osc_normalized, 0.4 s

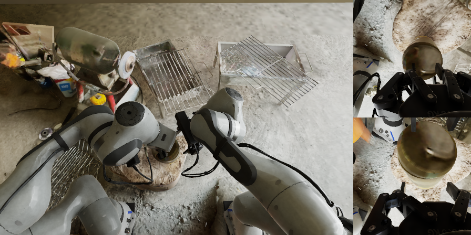R 248 0 325, -12 49 -86, 92 37 8, 88. L 209 75 398, 16 -16 -97, 92 38 9, 48. Camera -103 29 1158, 50 -2 -87, -2 -100 1

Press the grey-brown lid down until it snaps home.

[0.007, 0.006, -0.072, 0.033, 0.013, 0.011, -1.00, 0.058, -0.127, -0.039, 0.043, 0.010, 0.001, 1.00]
